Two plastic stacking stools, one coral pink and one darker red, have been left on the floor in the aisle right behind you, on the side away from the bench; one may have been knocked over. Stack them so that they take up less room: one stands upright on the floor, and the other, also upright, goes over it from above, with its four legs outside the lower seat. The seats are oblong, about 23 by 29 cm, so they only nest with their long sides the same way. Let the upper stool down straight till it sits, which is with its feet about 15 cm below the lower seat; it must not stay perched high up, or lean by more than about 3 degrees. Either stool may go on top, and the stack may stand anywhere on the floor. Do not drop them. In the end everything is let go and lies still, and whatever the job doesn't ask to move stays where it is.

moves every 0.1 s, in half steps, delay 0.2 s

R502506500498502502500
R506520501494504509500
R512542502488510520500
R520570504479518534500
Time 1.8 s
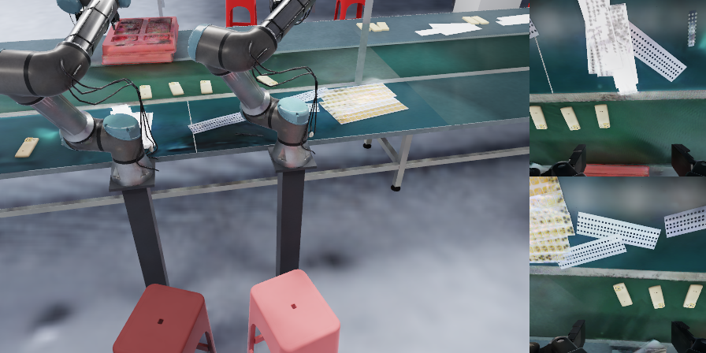C538 R523649703491587548402502478087 L346649669492588547402501482087

R528596504470526549500
R534616503462536566500
R539628500457546581500
R543630498454556599500
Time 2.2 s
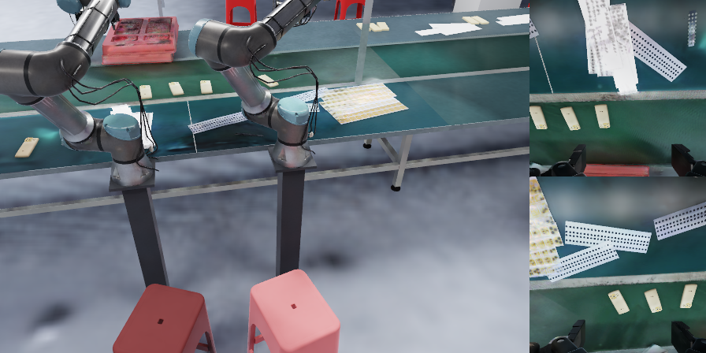C538 R525656703483589542402489485087 L346649669492588547402501482087

R547624497453568613500
R555612501454580627500
R570592506457594640500
R591568514459606651500
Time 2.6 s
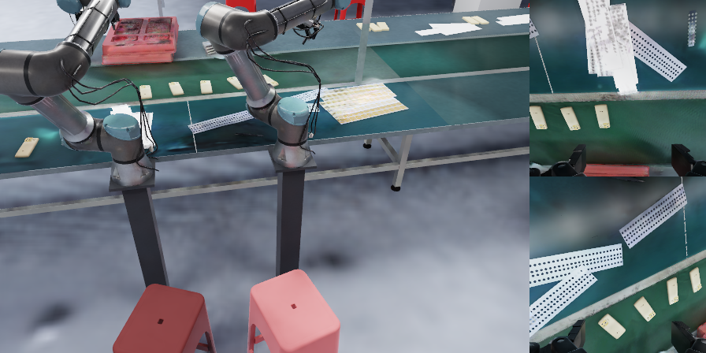C538 R530672703458585532413452511087 L346649669492588547402501482087

R620544520464618660500
R658524524468628669500
R702512520473636676500
R748510505478644681500
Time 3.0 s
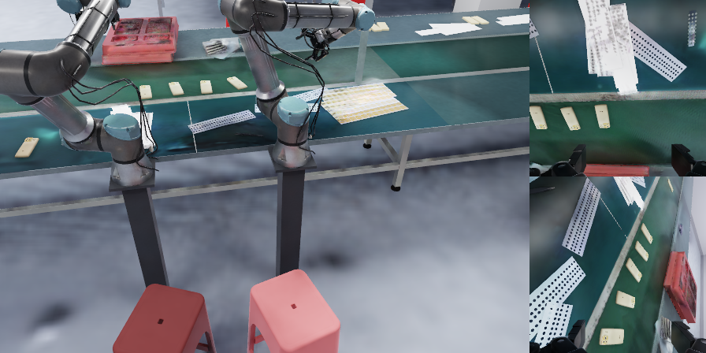C538 R539681704429555544468419549087 L346649669492588547402501482087

R706508499485612638500
R736516474488614640500
R762534445491616645500
R713530447495592615500
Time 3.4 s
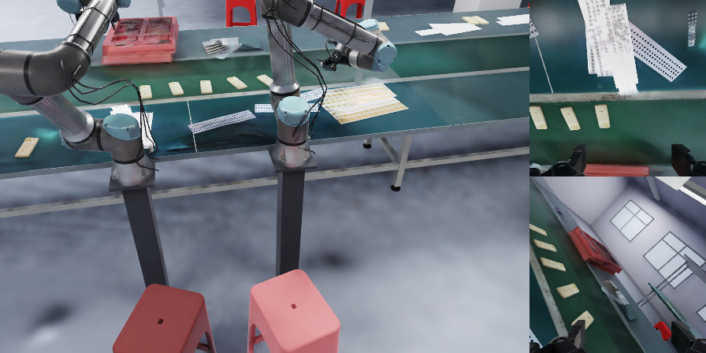C538 R564682706440512579553433551087 L346649669492588547402501482087

R738552413496600630500
R749576377500606641500
R699568391502584613500
R705592356507592626500
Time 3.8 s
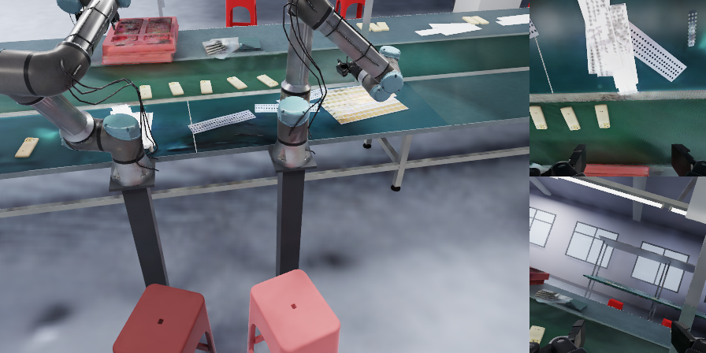C538 R592686700478492597595475519087 L346649669492588547402501482087

R694614327514594635500
R648596354513574609500
R636616330519578620500
R612630317526576626500
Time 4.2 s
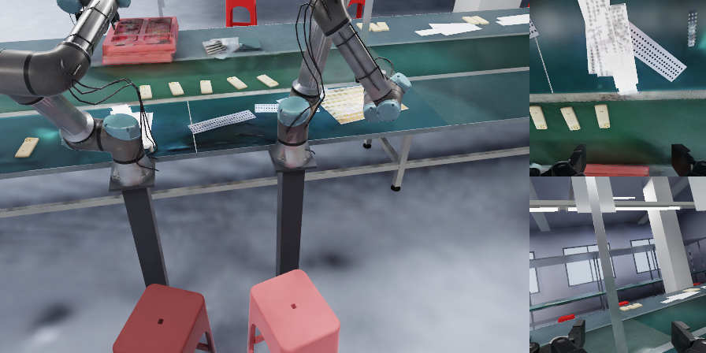C538 R618696684522490597594527481087 L346649669492588547402501482087

R593646300532580635500
R565618342527562608500
R539618347534558607500
R514610358538552604500
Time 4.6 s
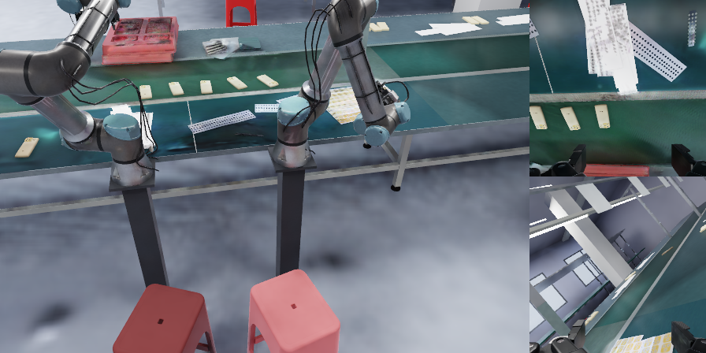C538 R633711662555502584558571460087 L346649669492588547402501482087

R497608363544550605500
R483598374547548599500
R472584394547542591500
R468566416544534576500
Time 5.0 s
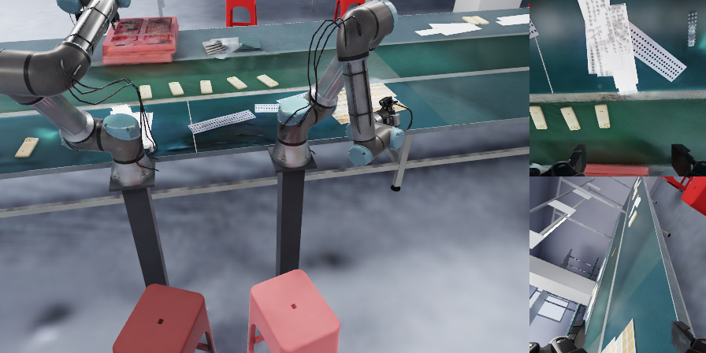C538 R637725644568519571512592464087 L346649669492588547402501482087

R470548437537526560500
R476532458528518542500
R483520474519512526500
R491510486511506515500
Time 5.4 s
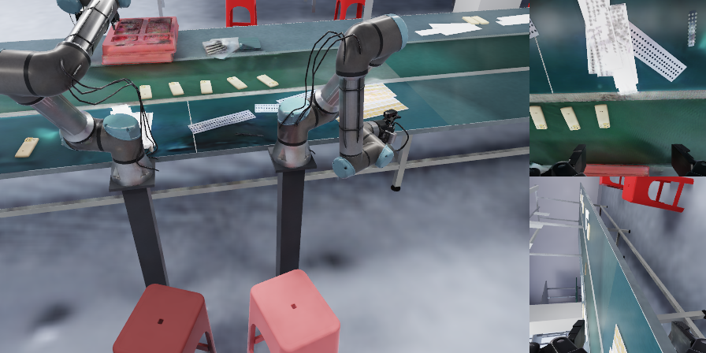C538 R633734633571530564476595482087 L346649669492588547402501482087

R495506493507504507500
R496502497
hold
hold
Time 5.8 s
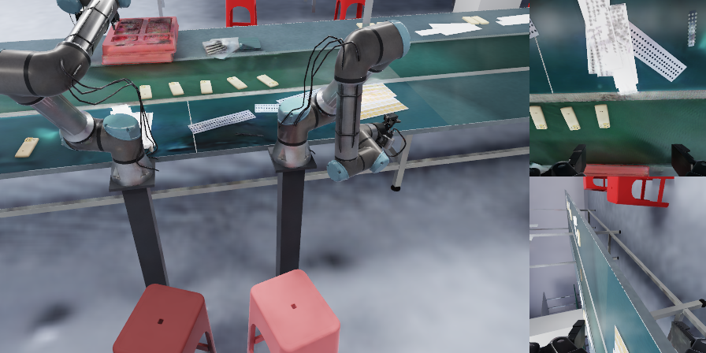C538 R632735631570532563468594488087 L346649669492588547402501482087

hold
hold
hold
hold
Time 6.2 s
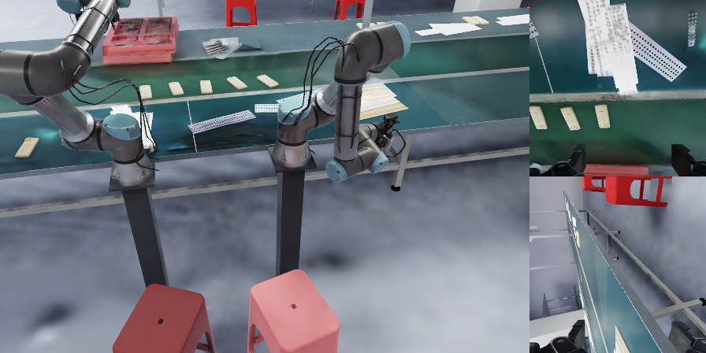C538 R631735631570532563467594489087 L346649669492588547402501482087

R500506498498498502500
R497526493495498505500
R493558482490498510500
R487596471482500517500
R481638453477500524500
R475680434469504533500
R464718413462506539500
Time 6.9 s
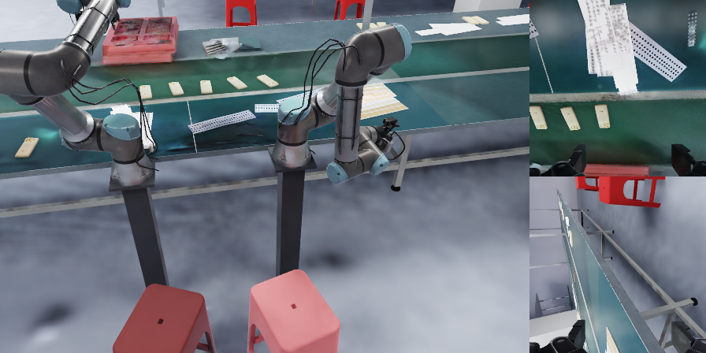C538 R630741629569537563463592486087 L346649669492588547402501482087

R455752389456512546500
R464702407464510538500
R453720387459516541500
R444738364456522546500
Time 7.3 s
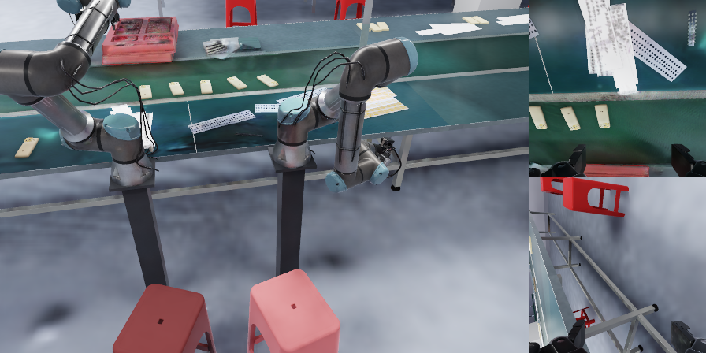C538 R627765620563556555450582474087 L346649669492588547402501482087

R453692387464518538500
R439718359457526542500
R423734336450534547500
R434688362458528538500
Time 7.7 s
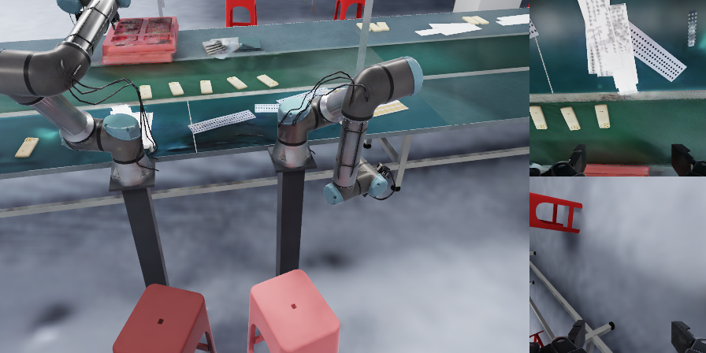C538 R621792606555574539434567465087 L346649669492588547402501482087

R415706336451538543500
R396712316446546546500
R414668350456540536500
R394676330449548541500
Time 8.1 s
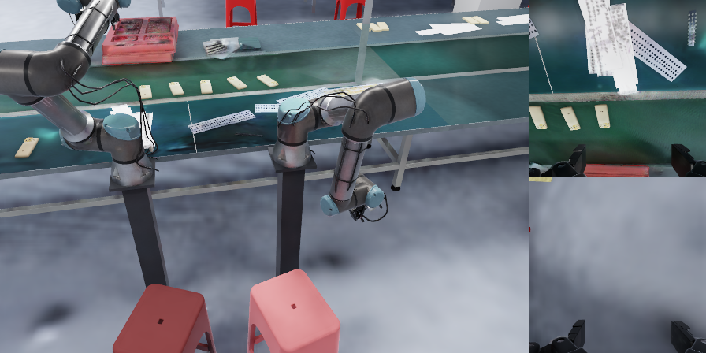C538 R612817589544588518420547464087 L346649669492588547402501482087

R373674319443558542500
R395636354452548533500
R374636344446556534500
R357626347442562535500
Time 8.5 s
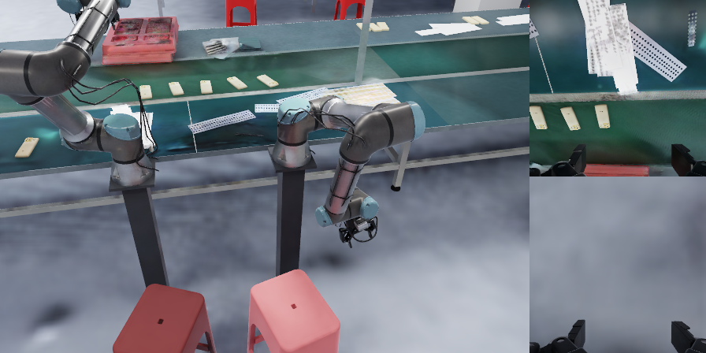C538 R599839569528595491407525473087 L346649669492588547402501482087

R333620344436572536500
R316610351432578535500
R308590372430582533500
R311570397431580529500
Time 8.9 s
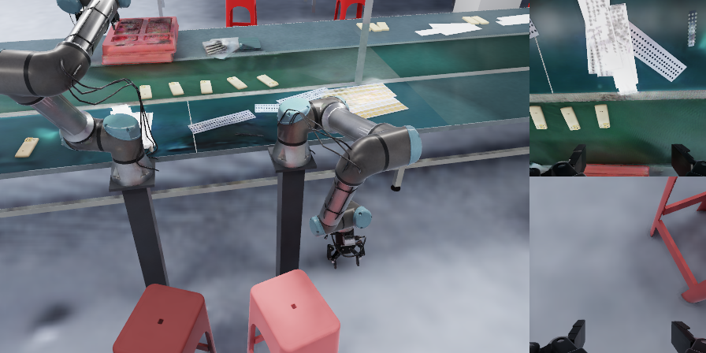C538 R583855550508593464400506494087 L346649669492588547402501482087

R319552425434576523500
R333536450439570520500
R351524472446562516500
R374514487453554513500
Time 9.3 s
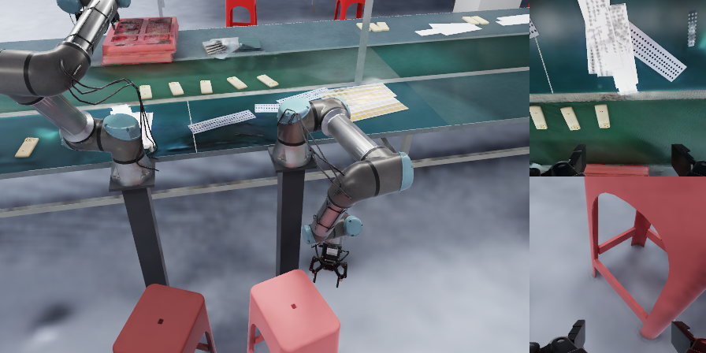C538 R560864536481578441404496526087 L346649669492588547402501482087

R399508496461542511500
R429504500472532507500
R455502501481520504500
R475502501489512502500
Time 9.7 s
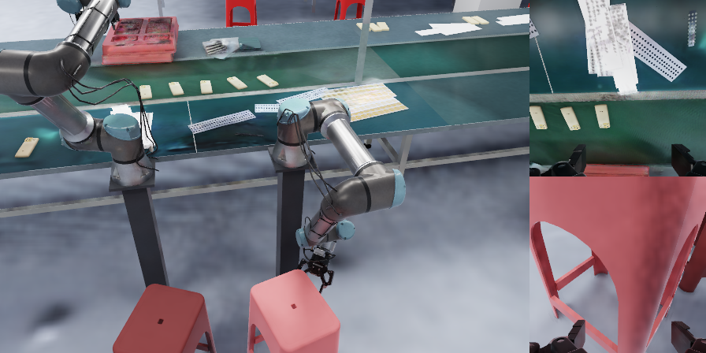C538 R544867534462564433412498548087 L346649669492588547402501482087

R488502500494506501500
R494502499
hold
hold
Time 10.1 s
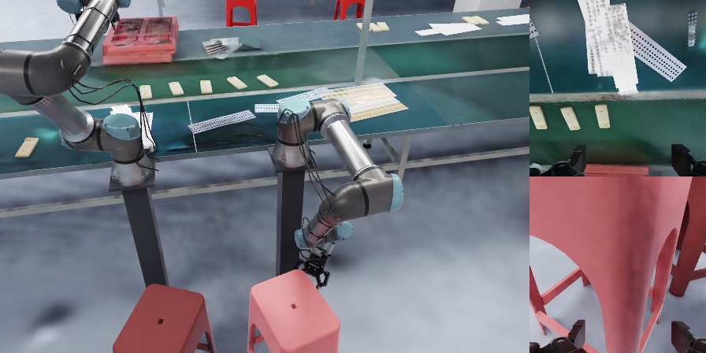C538 R540867534457559432416500554087 L346649669492588547402501482087

hold
hold
hold
hold
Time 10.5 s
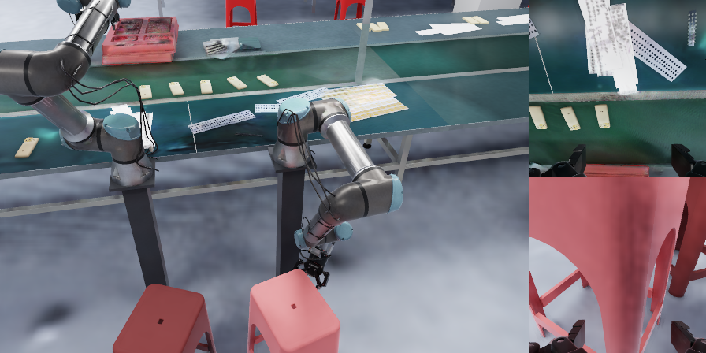C538 R540867534456558432416501554087 L346649669492588547402501482087

R497510495495500503500
R494520491488498508500
R490528488481498513500
R489536485478498516500
R490532488481500514500
R487528481481500513500
R484526476481500513500
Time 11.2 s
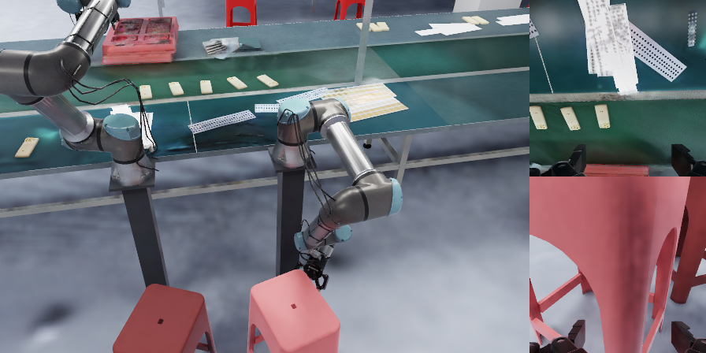C538 R539870532454552428416500554087 L346649669492588547402501482087

R482524470481498513500
R480522467479498512500
R478522465479498512500
R482518470482500511500
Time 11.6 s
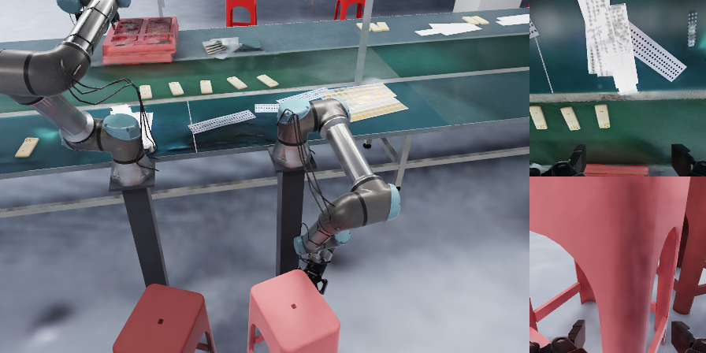C538 R537873530452544424416500554087 L346649669492588547402501482087

R480516467482500511500
R480514465481500513500
R479512463481500513500
R477510461479500514500
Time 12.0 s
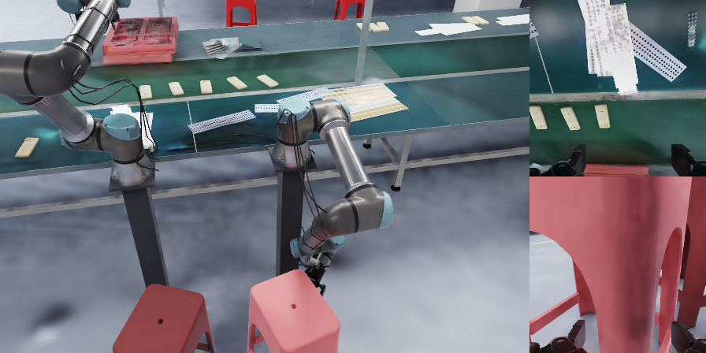C538 R535876526450535421415501553087 L346649669492588547402501482087

R478510459479500514500
R480508467484500511500
R496502469481498513500
R510498471479498514500
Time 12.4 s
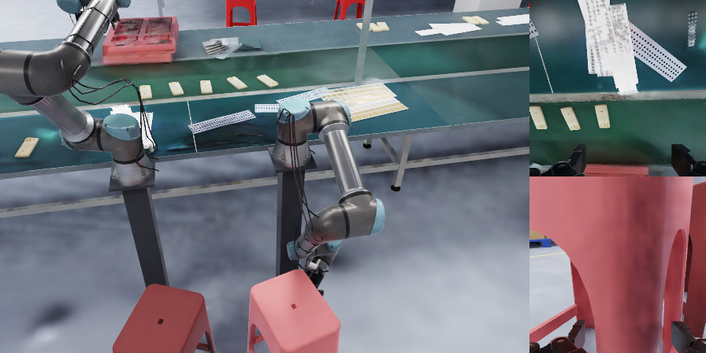C538 R532877521449525418415501553087 L346649669492588547402501482087

R517496475476496516500
R526494481476496516500
R529492486477496514500
R533492488479494512500
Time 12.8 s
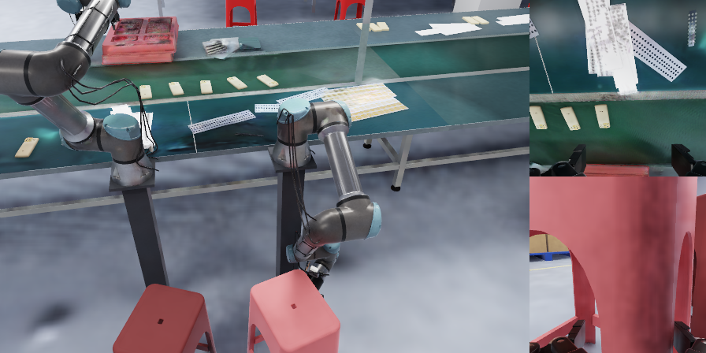C538 R532877517448515416415500552087 L346649669492588547402501482087

R532492492479494512500
R526494495484496509500
R524494495486496507500
R521494496486496507500
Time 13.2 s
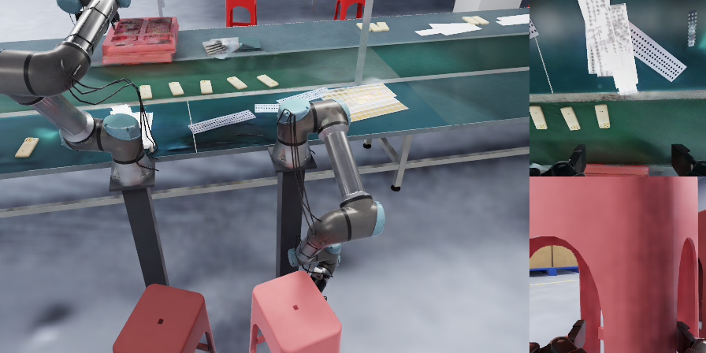C538 R536876516450505414414500551087 L346649669492588547402501482087

R521494496488496508500
R521494496488496508500
R519496496489496506500
R519496496489498506500
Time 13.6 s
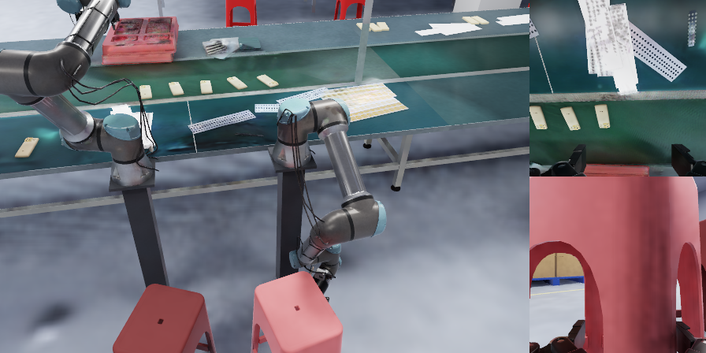C538 R538876515451498413413500549087 L346649669492588547402501482087

R517496495491498506500
R515496497491498504500
R513496498493498505500
R511498498493498503500
